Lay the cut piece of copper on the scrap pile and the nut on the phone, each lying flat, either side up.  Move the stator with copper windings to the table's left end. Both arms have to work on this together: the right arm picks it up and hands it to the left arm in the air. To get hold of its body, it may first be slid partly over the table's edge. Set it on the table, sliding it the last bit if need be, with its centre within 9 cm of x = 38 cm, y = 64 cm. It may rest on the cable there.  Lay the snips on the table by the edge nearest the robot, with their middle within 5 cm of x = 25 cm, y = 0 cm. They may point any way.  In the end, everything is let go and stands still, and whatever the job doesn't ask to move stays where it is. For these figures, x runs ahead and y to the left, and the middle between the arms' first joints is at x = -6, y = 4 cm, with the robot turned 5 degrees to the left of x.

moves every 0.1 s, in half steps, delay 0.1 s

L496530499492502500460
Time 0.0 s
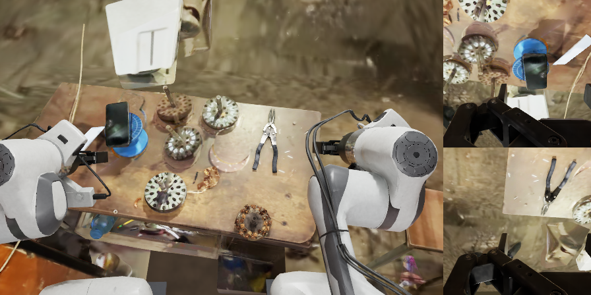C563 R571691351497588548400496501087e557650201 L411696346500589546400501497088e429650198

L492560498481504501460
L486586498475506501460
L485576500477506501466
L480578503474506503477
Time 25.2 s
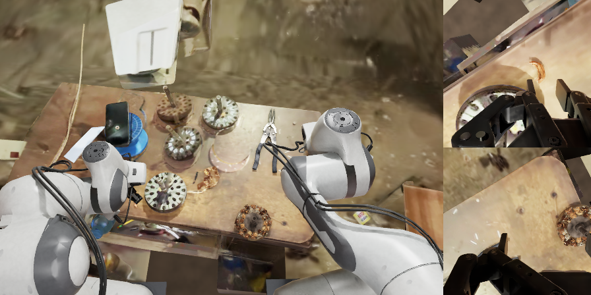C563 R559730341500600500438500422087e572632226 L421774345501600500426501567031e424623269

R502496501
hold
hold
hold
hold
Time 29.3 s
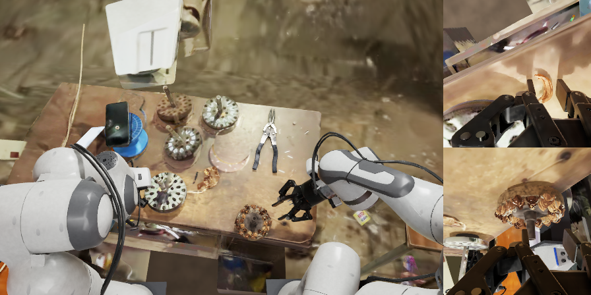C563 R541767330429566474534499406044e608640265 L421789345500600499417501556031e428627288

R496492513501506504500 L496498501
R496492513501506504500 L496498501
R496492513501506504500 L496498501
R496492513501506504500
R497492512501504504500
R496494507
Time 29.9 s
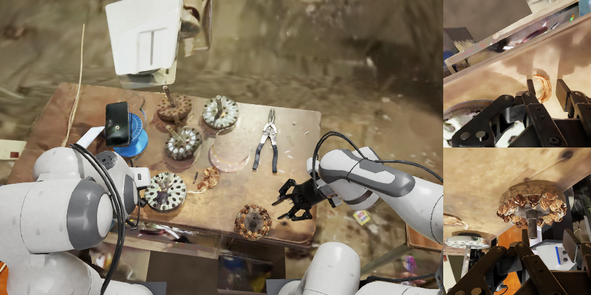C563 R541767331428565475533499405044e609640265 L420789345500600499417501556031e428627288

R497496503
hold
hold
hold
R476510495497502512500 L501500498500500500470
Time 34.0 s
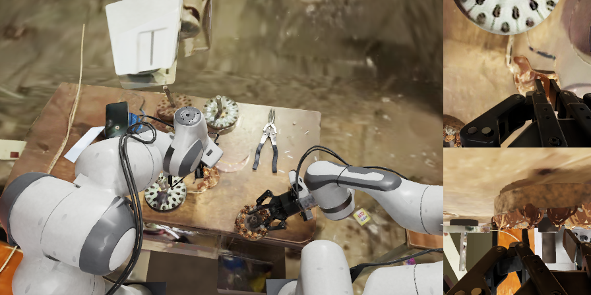C563 R521778326414543471531499405044e624660282 L478769368501600499490501599012e440628287

R501506498 L535528500499516502490
R501506498 L531524501501514502490
R499504498 L524520503501510502490
R499502498 L520518502501510502490
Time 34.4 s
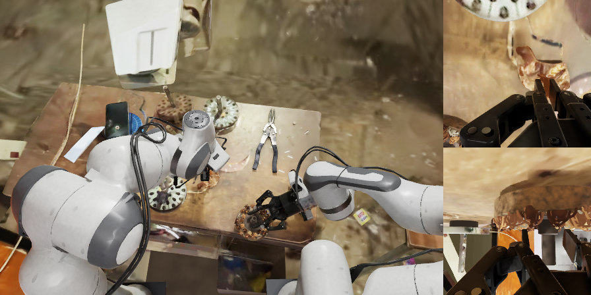C563 R521779326415545472532500405044e624660282 L483773367501600499497502600012e443629290

L518516503501510502490
L518516503501510502490
L518516503501508502490
L513512504501506502490
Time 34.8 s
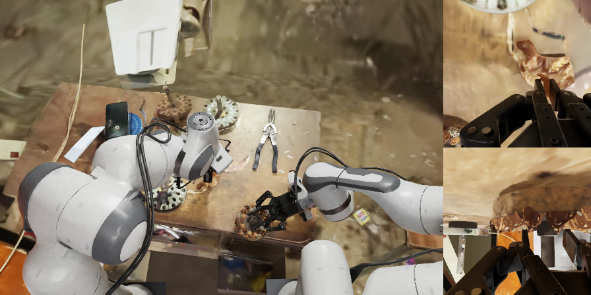C563 R521779325415545472532500405044e624660282 L486775366501600498500502600012e444630292

L509510505503506503490
L505506506
L503504505
L501504504
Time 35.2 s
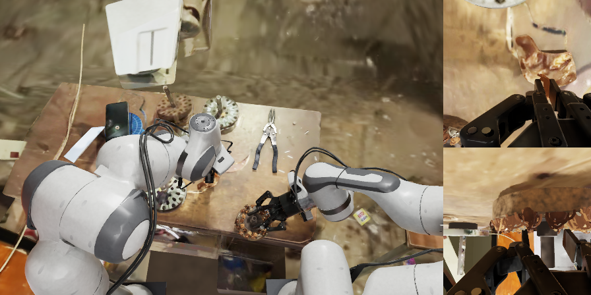C563 R521779325416545472532499405044e624660282 L487776366502600498501502600012e445631292

L501504504
L501504502
L499502504
L497502503
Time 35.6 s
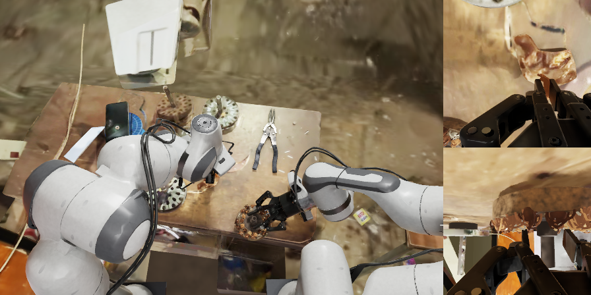C563 R521779325416546472531499405044e624660282 L488776366501600499504501600012e445631293

L494500505
L495500503
L495500503
L497500503
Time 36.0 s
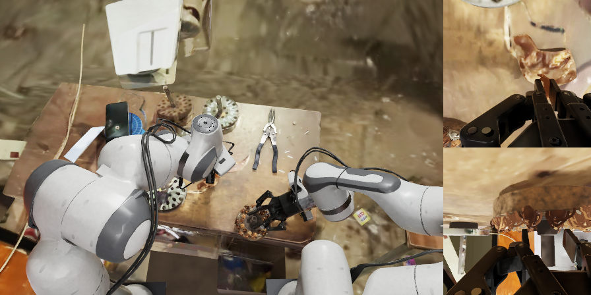C563 R521779326415545472531500405044e624660281 L488776366501600499504501600012e445631293

L497500503
L497500503
L497500503
L497500503
L498500501
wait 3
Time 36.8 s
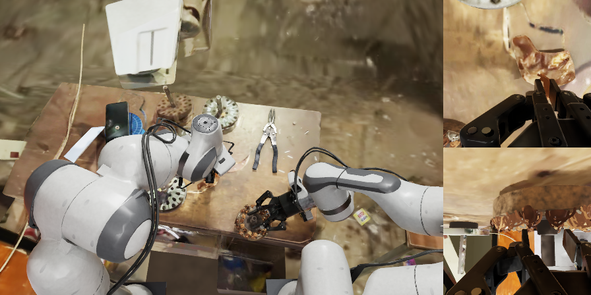C563 R521779326415545472531500405044e624660281 L487776367500600500504500600012e445631293

R500500500500500500460 L492510506
R500500500500500500460 L484522512
R500500500500500500460 L481530513
R500500500500500500468 L481536513
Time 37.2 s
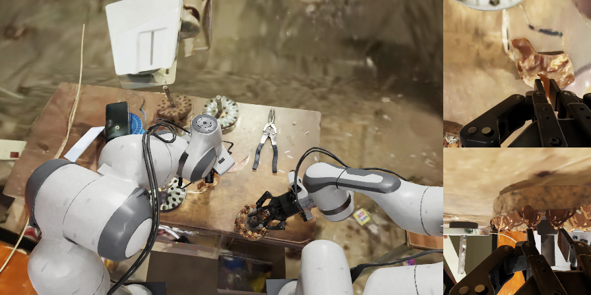C563 R521779325415545472531500405028e624660281 L486778367500600500503500600012e446632294

R502486501500500500477 L489536509
R501470502500500500478 L493532508
R502458507500500500478 L496524507
R500450506499498502478 L496516505
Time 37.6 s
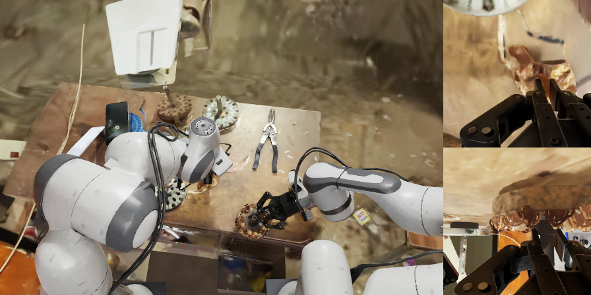C563 R521778326416546473531500405023e624660280 L485783368500600500502500600012e447634297

R497448503 L496510505
R495450496497496503490 L494506505
R494452492494496505490 L494504505
R492454491494496505490 L494504505
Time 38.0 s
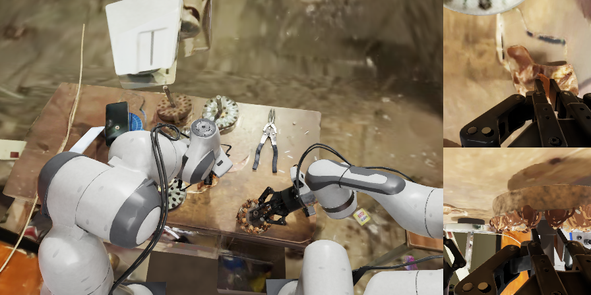C563 R522775329416548475530502404023e624658277 L485785368499600500502500600012e448635299

R492454491494496507490 L495504503
R492454493494496507490 L495504503
R492456493494496507490 L495504503
R490462493493496508490 L495502503
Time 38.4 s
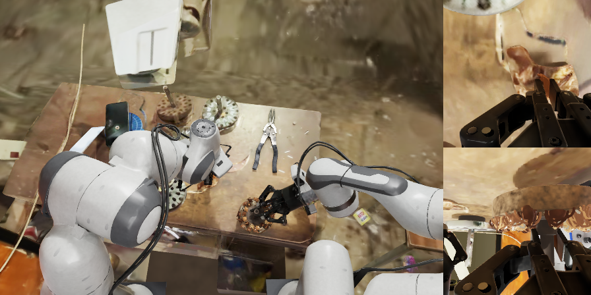C563 R523772330416549475530501405023e623656275 L485785369499600500502500600012e448635299

R490466491493496508490 L495502503
R488468490493496508490 L495500503
R488470492493496508490 L495500503
R488470492493496508490 L495500503
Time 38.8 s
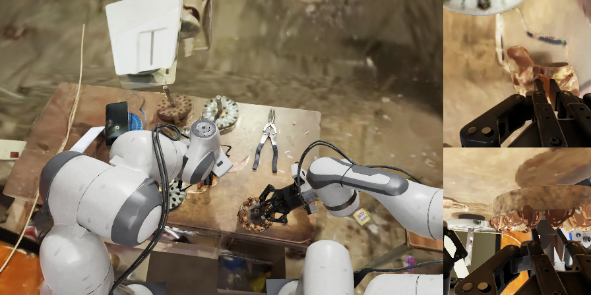C563 R523771329417549474530501405023e623656275 L485786369499600500502500600012e448635299

R488470492493496508490 L495500503
R488470492493496508490 L495500503
R488470492493496508490 L495500503
R488470492493496508490
R491472495496498507490
R494478500496500505490
R499488504 L505500497
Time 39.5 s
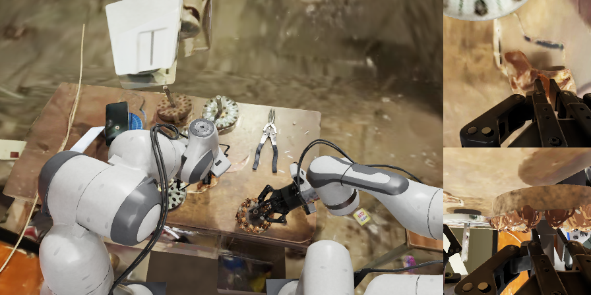C563 R521769328416547472532500405023e623656274 L484786369500600500502500600012e447635299

R499492502 L505500497
R499494502
R499494502
R499494502
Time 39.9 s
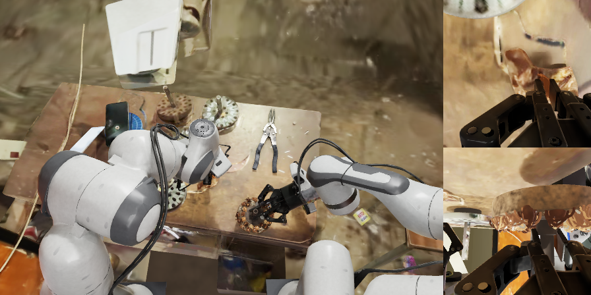C563 R521768328416547472532500405023e622655274 L484786369500600500503500600012e447635299

R499494502
R501486525499510504490 L500500500498498499528
R502480549499520502490 L500500500498500499528
R505474568499528502490 L500500500498500499528
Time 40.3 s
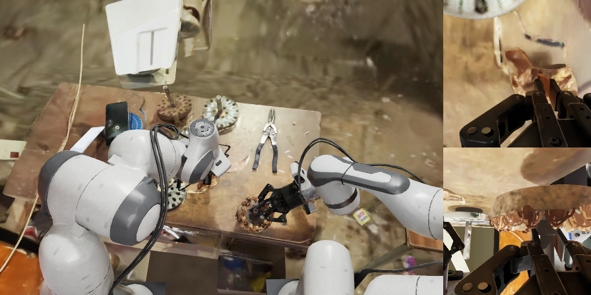C563 R521767329415546473530499405023e622655273 L484786369500600500503500600017e447635300

R505472581502534501490 L500500500498500499518
R502474578501532502490 L506470495498498499508
R498476572503530503490 L509440490
R493476565503528505490 L513418485
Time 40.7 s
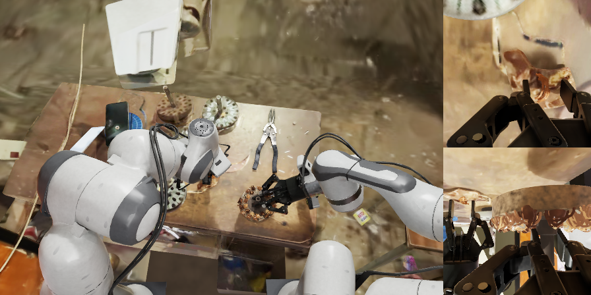C563 R524764339413547484517499401023e622655271 L484785370500600500503500600041e447635299

R492478562503526505490 L517398472497498491500
R493478560503526505490 L521388458497498482500
R491478558503524505490 L521392450496500478500
R493478552503522505490 L517394441496502478500
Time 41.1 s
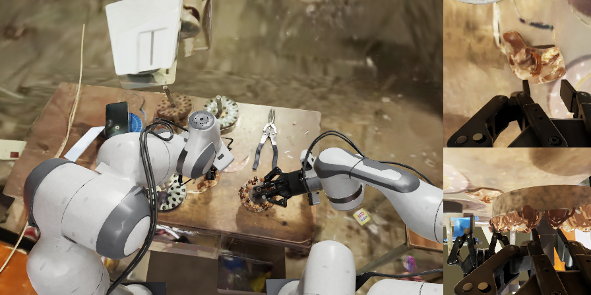C563 R524762346412547494506498400023e623656269 L489774370506600501504499600041e444631292

R493480546505518506490 L517398434494502477500
R494482542505516506490 L517402434494502479500
R494484536505514504490 L527406435494502477500
R492486533503512503490 L537408438495502476500
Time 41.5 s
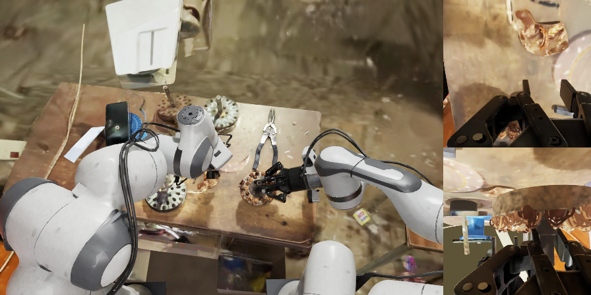C563 R524761350412547500499498400023e624657269 L493760365517599500505499600041e440626281

R492486529503510503490 L541414439495502476500
R491488522503508503490 L556428444495502476500
R492490521505506504490 L570440448495502476500
R492490519505506504490 L577454452495502476500
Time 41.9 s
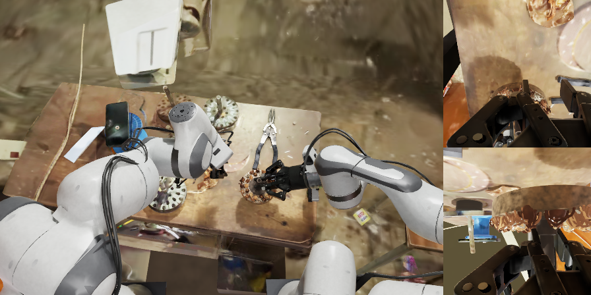C563 R524760352412547502496498400023e625657268 L500749361528596500505499600041e437624273

R492490519505506504490 L559468457493502481500
R492490519505506504490 L554476466494502484500
R492490519505506504490 L549480475494500486500
R493492517505506504490 L550482479496500486500
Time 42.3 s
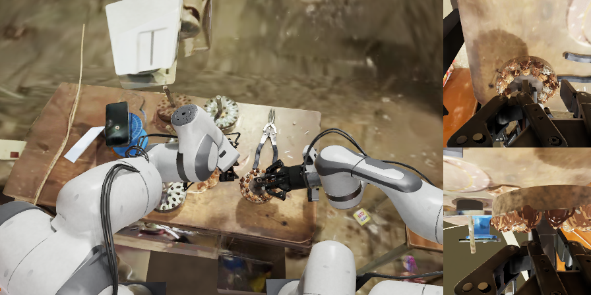C563 R524760352412547503496498400023e625658268 L509746357536593499506499600041e437623270

R492492514503504503490 L547484483496500486500
R491494508e504506501 L542488485495500488500
R494496505 L537490488497500491500
R495498503 L536494490497500491500
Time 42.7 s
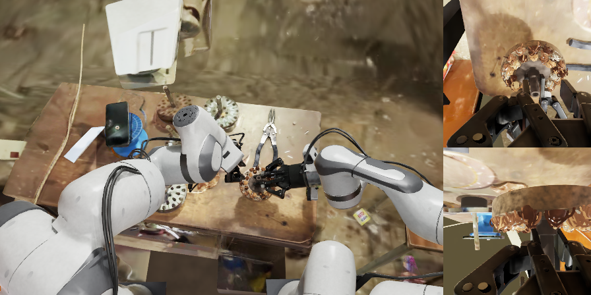C563 R524759354411545505494499400023e626659268 L514744356541591498506499600041e437623270

L536494490497500491500
L536496490497500491500
L534496491496500493500
L527498493498500493500
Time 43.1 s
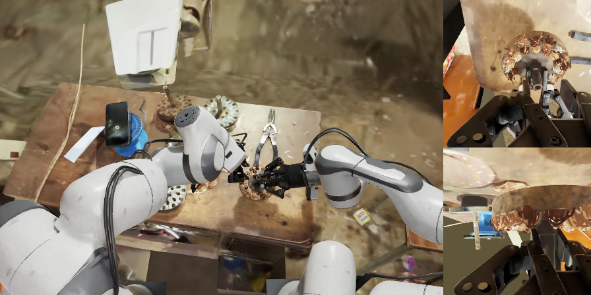C563 R524759354411545505494499400023e626659268 L517743355543590497507500600041e437623270

L523498494497498495500
L518498495
L516498494
L516498494
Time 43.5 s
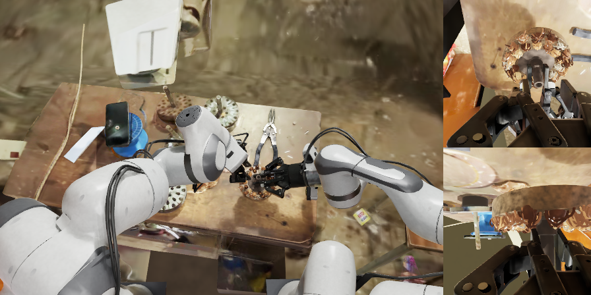C563 R524759354411545505494499400023e626659268 L518743355544590497507500600041e438623271

L516498494
L516498494
L516498494
L514498494
L507500496
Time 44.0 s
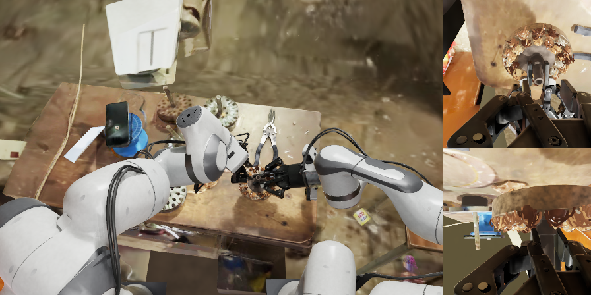C563 R523759354411546505494499400023e626659268 L519743355545589497507500600041e438623271

hold
hold
hold
hold
hold
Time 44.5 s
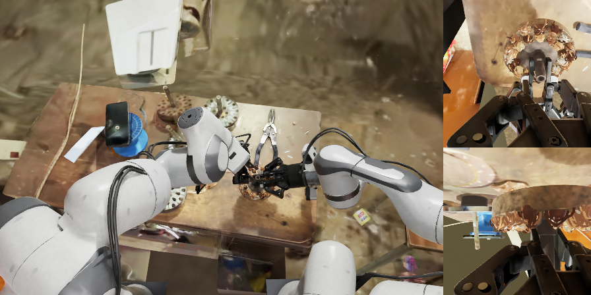C563 R523759354411546505494500400023e626659268 L520743354545589496507501600041e438624271

hold
hold
hold
hold
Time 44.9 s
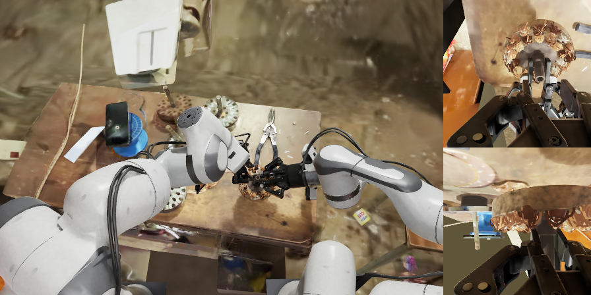C563 R523759354411546505494500400023e626659268 L520743354545589497506501600041e438624272

L509516498
L515528498
L515530498
L517534499
L516530501
L518526503
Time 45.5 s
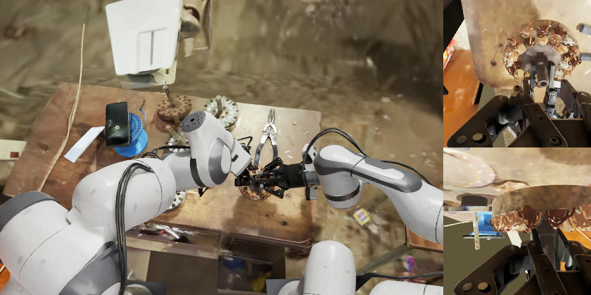C563 R523759354411546505494500400023e626659268 L522747354545589496505501600041e440624274

L516522503
L516518503
L516518503
L516516501
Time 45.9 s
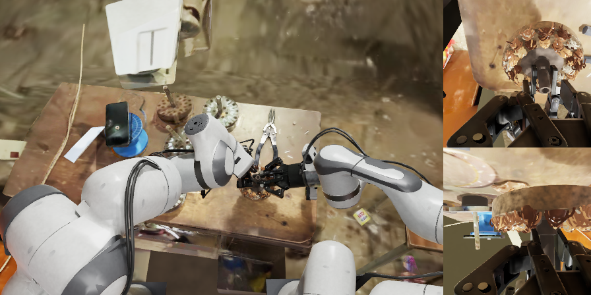C563 R523759354411546505494500400023e626659268 L523751354545589496505502600041e442625277

L516518501
L515512500
L510506501
L508502502
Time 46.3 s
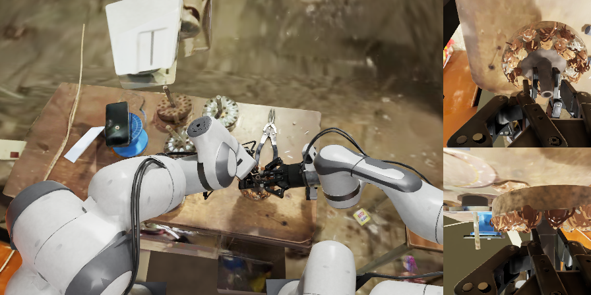C563 R523759354411546505494500400023e626659268 L524753354545589496505502600041e443626278

L508500502
L506498502
L506498502
L506498502
L506500502
L506500502
L504500501
hold
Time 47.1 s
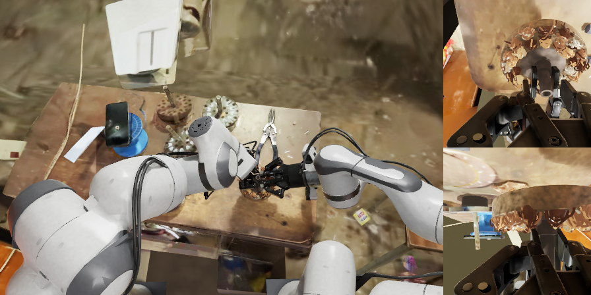C563 R523759354411546505494500400023e626659268 L525753354545589496506501600041e443626279

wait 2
L502500501501502498460
L502500501501502498460
L499500502500502500463
L499500502500500500473
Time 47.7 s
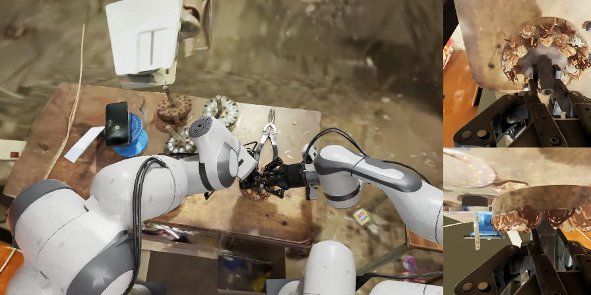C563 R523759354411546505494500400023e626659268 L525753354545589497506501600022e444626279

L499500498500502500484
L499500498500502500485
L499500498500502500485
L499500498500502500485
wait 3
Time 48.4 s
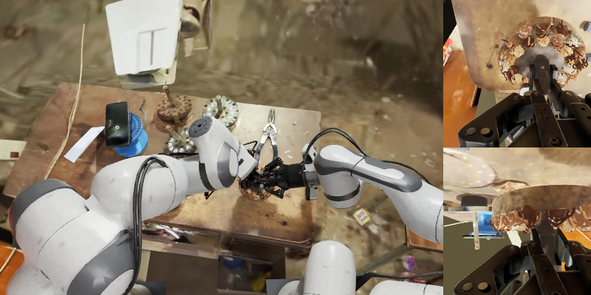C563 R523759354411545505494500400023e626659269 L525753354545589497506500600015e444626279

hold
hold
hold
L499498498
